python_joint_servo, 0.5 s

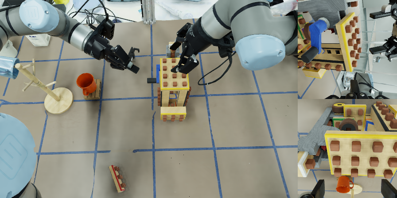R joints 92 -82 96 -111 -59 -266, 555 -79 279, 6 51 -86, -100 3 -5, 85. L joints -87 -119 -77 -128 36 61, 533 47 269, -43 -83 -34, -17 -30 94, 0. Camera 177 -20 802, 42 4 -91, -2 -100 -5
right.servo_j([1.611, -1.426, 1.679, -1.937, -1.033, -4.636])
right.gripper.move(0.085)
left.servo_j([-1.525, -2.084, -1.337, -2.240, 0.624, 1.060])
left.gripper.move(0.000)

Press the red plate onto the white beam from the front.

right.servo_j([1.612, -1.431, 1.667, -1.924, -1.035, -4.635])
right.gripper.move(0.084)
left.servo_j([-1.521, -2.081, -1.335, -2.241, 0.630, 1.066])
